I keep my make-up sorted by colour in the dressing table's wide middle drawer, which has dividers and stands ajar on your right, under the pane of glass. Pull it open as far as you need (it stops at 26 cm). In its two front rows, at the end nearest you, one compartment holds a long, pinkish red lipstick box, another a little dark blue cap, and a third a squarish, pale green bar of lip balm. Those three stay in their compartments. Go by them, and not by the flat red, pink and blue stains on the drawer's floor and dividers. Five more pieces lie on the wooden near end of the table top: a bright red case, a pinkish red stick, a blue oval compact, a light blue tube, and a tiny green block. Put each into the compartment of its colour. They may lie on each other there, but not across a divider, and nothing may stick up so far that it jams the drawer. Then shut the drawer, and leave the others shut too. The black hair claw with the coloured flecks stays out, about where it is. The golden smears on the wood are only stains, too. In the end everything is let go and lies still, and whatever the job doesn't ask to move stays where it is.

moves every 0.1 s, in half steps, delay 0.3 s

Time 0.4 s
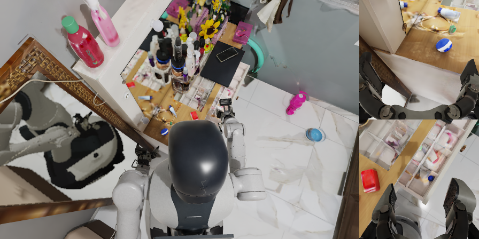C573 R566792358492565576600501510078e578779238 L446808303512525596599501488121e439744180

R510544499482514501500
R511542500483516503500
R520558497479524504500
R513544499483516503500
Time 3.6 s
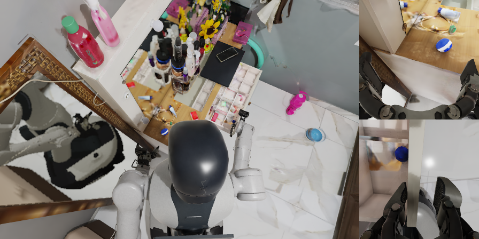C573 R604845343513592536592502462042e578779245 L446808303512525596599501488121e439744180

R450408549511492497500
R437410559514490494500
R432416559514488494500
R432418556514488497500e498496535
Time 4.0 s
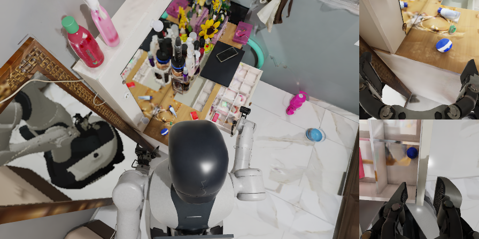C573 R602829345514592537593501463042e579779247 L446808303512525596599501488121e439744180

R460450534508494500500e503496523
R489482514
hold
hold
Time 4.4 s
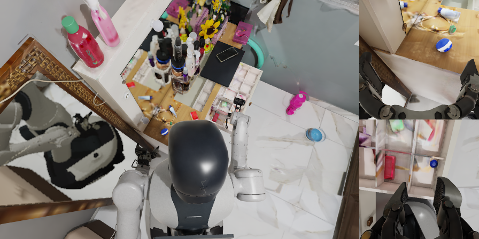C573 R590814356513588546595502469042e578778252 L446808303512525596599501488121e439744180

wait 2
R470502504500492500524
R441504508500484500524
R433504510500484500516
R433504510500484500500
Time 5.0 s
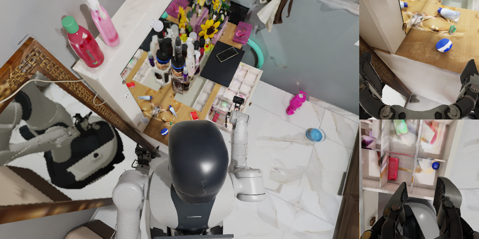C573 R588813357513587547596502471046e578778253 L446808303512525596599501488121e439744180

R428506512499480501500
R422506512499480501500
R446502508500486500500
R443502508500486500500
